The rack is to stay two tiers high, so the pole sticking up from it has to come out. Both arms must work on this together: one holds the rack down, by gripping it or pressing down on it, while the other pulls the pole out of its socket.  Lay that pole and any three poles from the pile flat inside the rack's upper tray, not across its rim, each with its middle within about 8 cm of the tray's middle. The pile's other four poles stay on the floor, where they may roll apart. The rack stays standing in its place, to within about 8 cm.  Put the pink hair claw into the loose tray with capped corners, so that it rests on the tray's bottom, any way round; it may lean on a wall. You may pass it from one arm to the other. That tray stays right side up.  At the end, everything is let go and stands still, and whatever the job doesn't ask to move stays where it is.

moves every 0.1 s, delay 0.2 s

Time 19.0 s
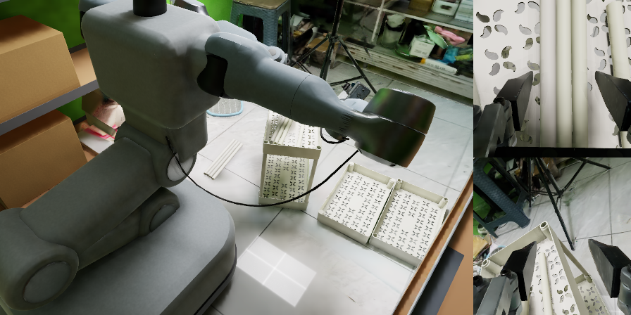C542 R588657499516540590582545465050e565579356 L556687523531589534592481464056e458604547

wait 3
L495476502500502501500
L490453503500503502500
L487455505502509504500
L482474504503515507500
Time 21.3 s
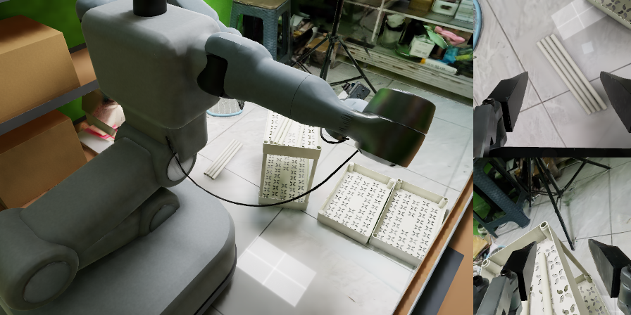C542 R588657499516540590582545465050e565579356 L505686534509595529540524411067e431575560

L467517506499505508512e494491500
L467518504498505508508e496489500
L480509505500503505505
L482509504500503504507
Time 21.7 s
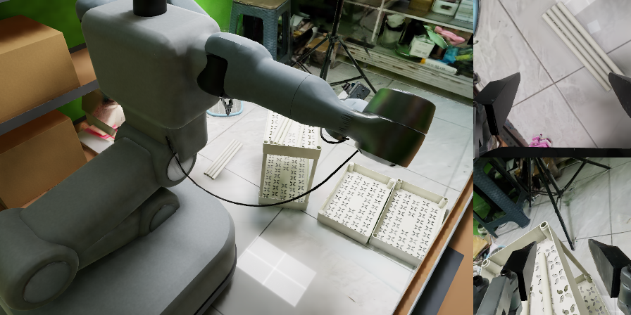C542 R588657499516540590582545465050e565579356 L492693536500596527530526408080e427573561

L481510503500504504507
L478512502499503505505e503489498
L487507500499502503500e510484497
L490503504501501502506
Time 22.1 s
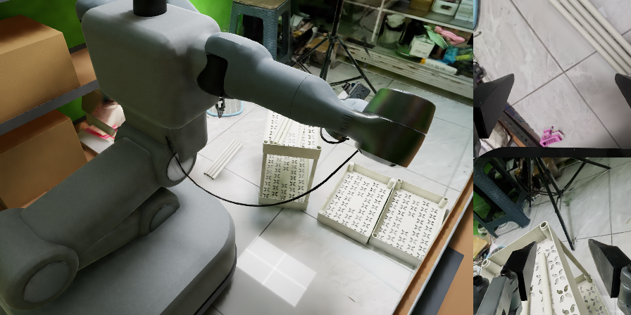C542 R588657499516540590582545465050e565579356 L484697538495596527524527407089e426572561

L490505503500501502506
L489506501499502502500e507490497
L490505501e511487496
L492503503501501502500
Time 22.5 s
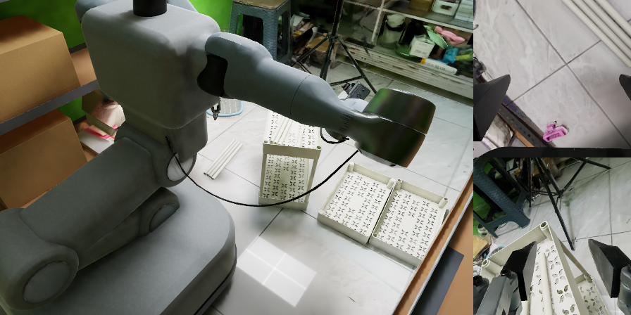C542 R588657499516540590582545465050e565579356 L480699539493596526522527406095e428568560

L492503501
L493504501500501502500
L492504501e511490496
L495503500500501501500e515486494
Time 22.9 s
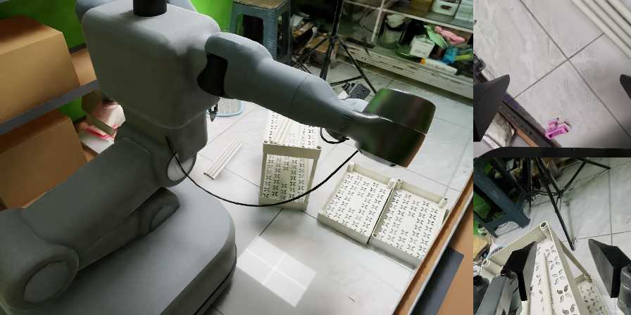C542 R588657499516540590582545465050e565579356 L477701540491596526520528406095e431565559

L498500503
hold
hold
hold
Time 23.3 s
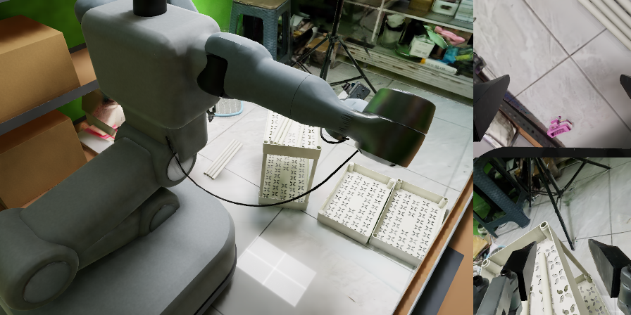C542 R588657499516540590582545465050e565579356 L475702540490596526519528406095e433562558

L487507499498504502500
L475514498497508503500
L465519497497509504500
L465519495496509504500e502497499
L465519496496509504500e508494497
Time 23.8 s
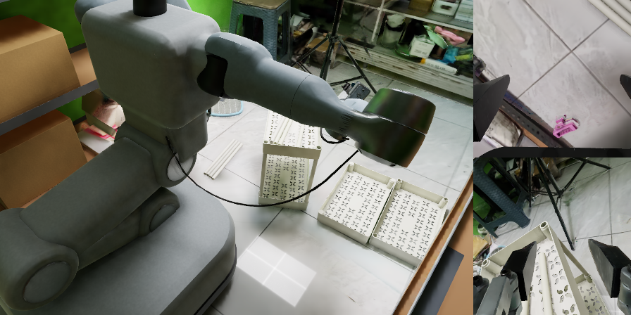C542 R588657499516540590582545465050e565579356 L470705540490596525511526404095e431562559

L466517501498510504500
L465518499497509504500
L465518496497508504500e506503499
L465518496497508505500e512502498
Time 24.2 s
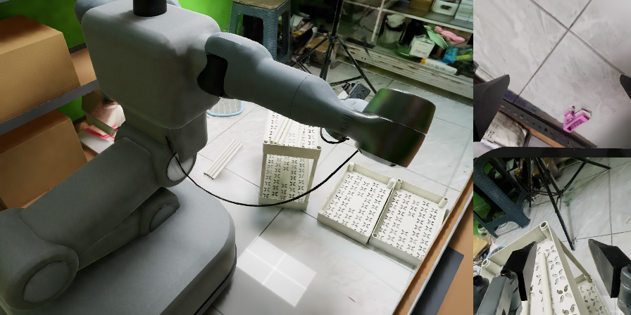C542 R588657499516540590582545465050e565579356 L457713540490597522496522403095e432562559

L466518498497510505500
L466519499497509504500
L466518499496509505500
L466518499495509506493e512508498
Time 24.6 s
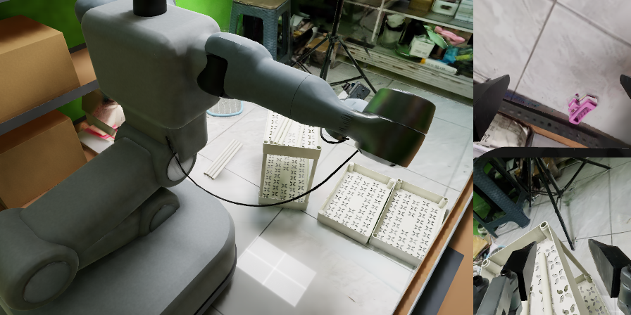C542 R588657499516540590582545465050e565579356 L445720538488597520481517403095e434564559

L467518500496509506493e515510498
L466518501496509506490
L466518500495509506494
L467518501495509506491
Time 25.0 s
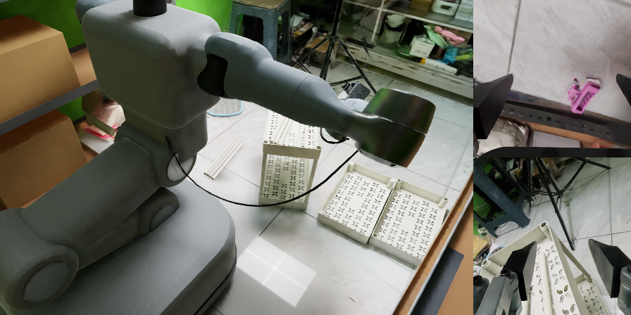C542 R588657499516540590582545465050e565579356 L432727538483597515467509406089e437568558

L467518501496509507494
L480511501498505504500
L483510500498504503494
L482511500497506503495
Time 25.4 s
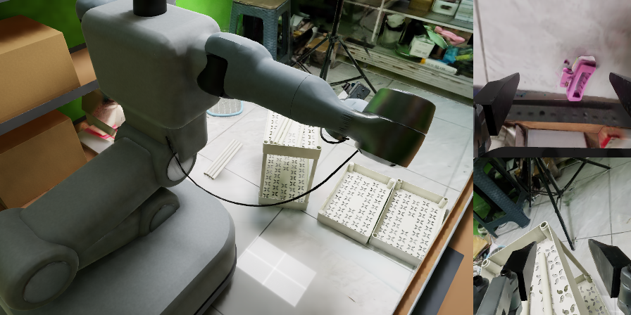C542 R588657499516540590582545465050e565579356 L419734538477597511455500411080e439574558

L479511500497506504500e493513503
L488507500498503503500e489508504
L491506499499502502494
L493506500499503501494
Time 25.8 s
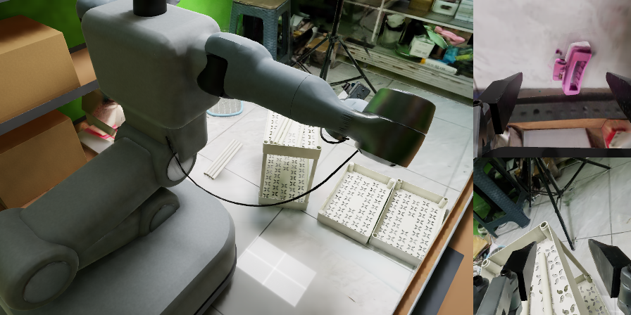C542 R588657499516540590582545465050e565579356 L412738538473596510449494414075e439578559

L490506499498503502500
L492505500498502501500
L493505500499502501500e492505502
L492504500499502502500e491506502
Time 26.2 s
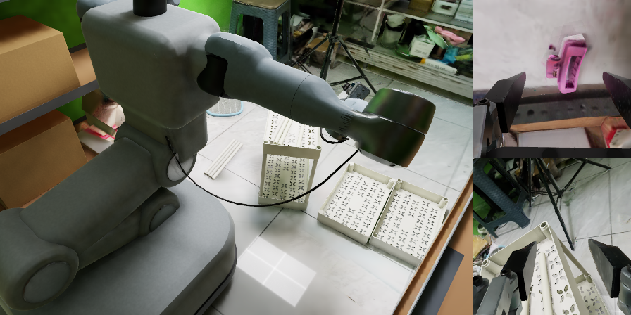C542 R588657499516540590582545465050e565579356 L409740537471595509446491416069e438581559

L494504498
L496504500499502500500
L497503499
L498501500
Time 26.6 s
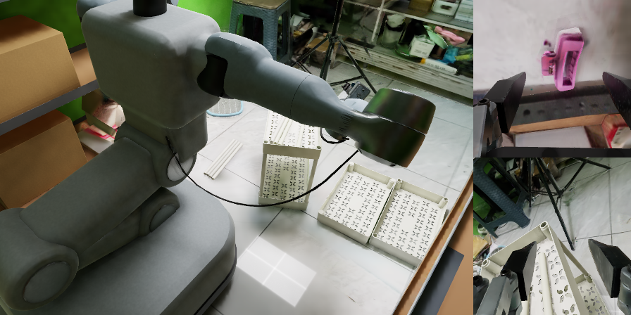C542 R588657499516540590582545465050e565579356 L406741538470595508444489418069e436582559

L499501499
hold
L494514502500503500500
L489527505501505500500
L485533506501503501500
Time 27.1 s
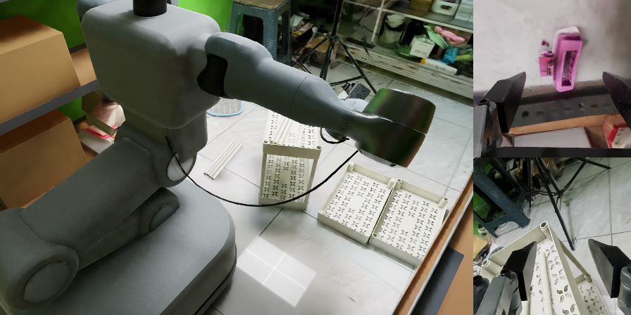C542 R588657499516540590582545465050e565579356 L405743538470595508442489419069e436585559

L485534506e485532499
L490526505e482523500
L493517503
L499510502
